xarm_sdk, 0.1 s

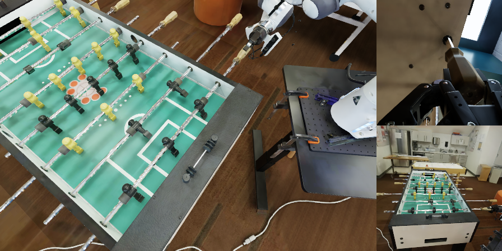R 387 -344 74, 54 84 1, -20 12 97, 35. Camera 601 428 763, 3 -45 -89, -100 -8 0
arm.set_servo_cartesian([387.3, -344.0, 74.1, 89.4, 13.3, 146.9])
arm.set_gripper_position(336)

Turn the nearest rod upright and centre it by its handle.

arm.set_servo_cartesian([378.6, -350.6, 73.2, 89.6, 36.8, 148.5])
arm.set_gripper_position(0)
